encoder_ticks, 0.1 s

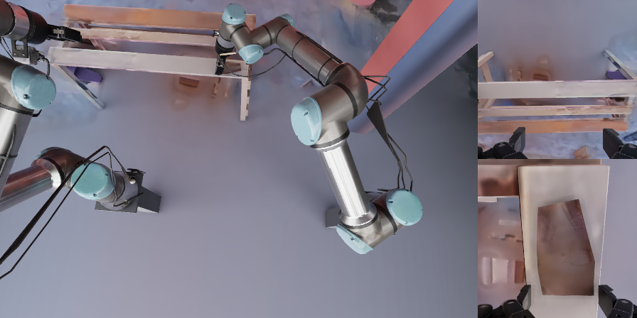R joints 127 -33 52 -116 -78 -52, 583 163 455, -1 24 -97, -100 0 1, 78. L joints 72 -127 111 -102 -82 -14, 369 557 847, 49 -1 -87, 3 100 0, 87. Camera -143 19 1517, 28 2 -96, 8 -100 1
3489,1668,2635,724,1157,1452,78,2862,600,3316,884,1115,1883,87

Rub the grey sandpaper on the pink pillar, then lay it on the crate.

3489,1668,2635,723,1157,1452,74,2862,600,3316,884,1115,1883,87
